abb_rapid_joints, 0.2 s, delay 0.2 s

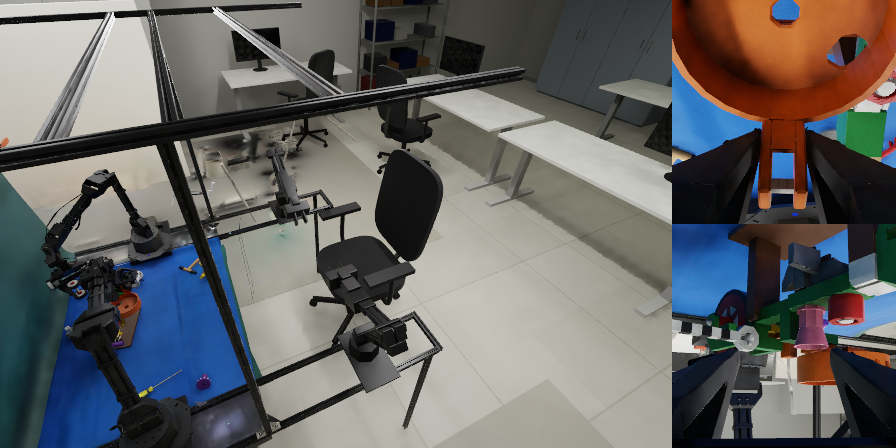R joints -51 4 25 54 62 71, 197 -119 175, -35 66 -67, -88 -48 -2, 49. L joints 7 21 -14 -5 64 -162, 45 -48 187, -5 -24 -97, 98 -18 0, 21. Camera -346 1033 1182, -32 -70 -63, -91 42 0
T_ROB_R: MoveAbsJ [-51.3,3.7,25.4,54.4,62.2,71.1], vmax, fine, tool0;
T_ROB_R: g_MoveTo 48.8;
T_ROB_L: MoveAbsJ [6.8,20.6,-14.2,-4.6,63.6,-161.6], vmax, fine, tool0;
T_ROB_L: g_MoveTo 21.4;

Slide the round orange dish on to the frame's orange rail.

T_ROB_R: g_MoveTo 49.1;
T_ROB_L: MoveAbsJ [7.4,20.2,-13.7,-5.4,62.6,-160.3], vmax, fine, tool0;
T_ROB_L: g_MoveTo 0.0;
